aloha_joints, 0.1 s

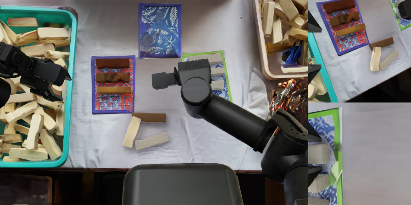R joints -35 -14 71 -73 50 52 79, 417 -112 24, 3 -18 -98, 100 9 1, 40. L joints -17 58 -27 -97 -6 -2 -85, 373 296 194, -15 -41 -90, -94 34 0, 54. Camera 146 33 1171, 19 0 -98, 0 -100 0
[-0.295, 1.017, -0.475, -1.692, -0.102, -0.043, -1.490, 0.50, -0.617, -0.251, 1.245, -1.274, 0.880, 0.916, 1.380, 0.37]

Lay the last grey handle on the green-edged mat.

[-0.295, 1.017, -0.475, -1.692, -0.102, -0.043, -1.490, 0.51, -0.616, -0.251, 1.245, -1.274, 0.881, 0.917, 1.380, 0.44]
